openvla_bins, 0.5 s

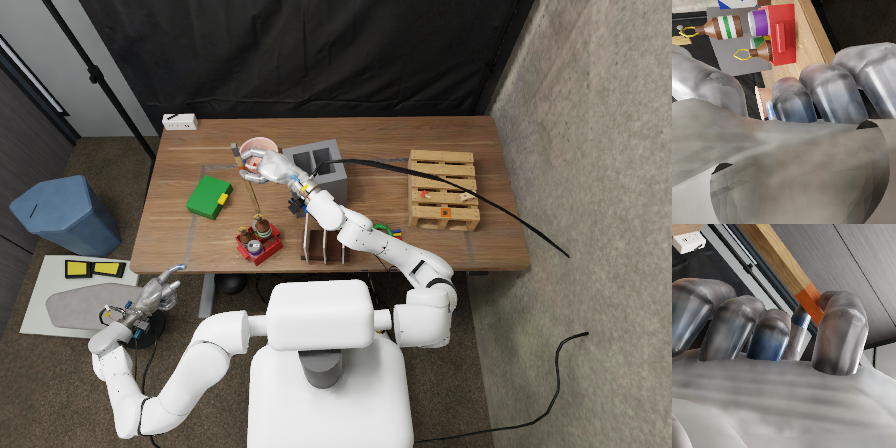R -256 -150 1077, -98 18 9, 11 85 -52, 11, tips -44 -159 215, -46 -192 218, -19 -163 137, 2 -167 131, 22 -172 125. L -498 180 1289, 96 -28 6, -16 -35 92, 91, tips -54 115 214, -58 226 214, -11 152 136, 10 155 132, 31 158 127. Camera 1350, -1 -46 -89

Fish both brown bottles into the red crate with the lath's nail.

127 134 140 128 128 128 0 128 128 128 128 128 128 128 128 128 128 128 128 128 128 128 128 128 128 128 128 128 241 128 128 128 128 128 128 128 128 128 128 128 128 128 128 128
